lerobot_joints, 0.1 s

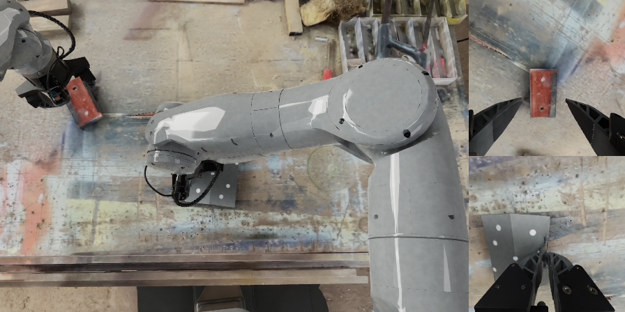R joints -2 -82 -30 -93 1 6 58, 330 41 32, 0 0 -100, 21 98 0, 8. L joints 174 57 -135 -57 4 -43 -46, 517 301 59, 0 0 -100, -42 91 1, 78. Camera 150 -29 839, 25 -3 -97, -8 -100 2
{"right_j1.pos": -1.6, "right_j2.pos": -81.6, "right_j3.pos": -29.7, "right_j4.pos": -93.3, "right_j5.pos": 1.1, "right_j6.pos": 5.6, "right_j7.pos": 58.5, "right_grip.pos": 10, "left_j1.pos": 173.6, "left_j2.pos": 56.8, "left_j3.pos": -134.7, "left_j4.pos": -56.5, "left_j5.pos": 4.0, "left_j6.pos": -42.7, "left_j7.pos": -45.8, "left_grip.pos": 99}

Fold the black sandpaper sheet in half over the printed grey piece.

{"right_j1.pos": -1.8, "right_j2.pos": -81.6, "right_j3.pos": -29.9, "right_j4.pos": -93.2, "right_j5.pos": 0.9, "right_j6.pos": 5.5, "right_j7.pos": 58.2, "right_grip.pos": 39, "left_j1.pos": 173.6, "left_j2.pos": 56.8, "left_j3.pos": -134.7, "left_j4.pos": -56.5, "left_j5.pos": 4.0, "left_j6.pos": -42.7, "left_j7.pos": -45.8, "left_grip.pos": 100}
